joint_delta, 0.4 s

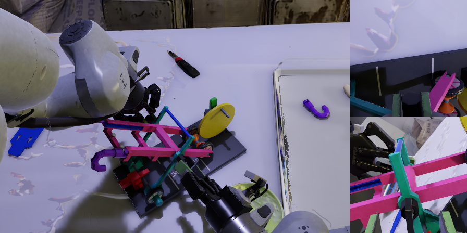R joints -56 98 56 -148 141 121 160, 409 87 128, 79 61 0, 32 -42 -85, 60. L joints 1 10 -10 -135 -24 155 -25, 549 198 132, 17 -22 -96, 59 -76 28, 19. Camera -8 13 846, 62 13 -78, 9 -99 -9

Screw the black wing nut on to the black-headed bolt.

R518472504496512480372499 L499499500500501496498481
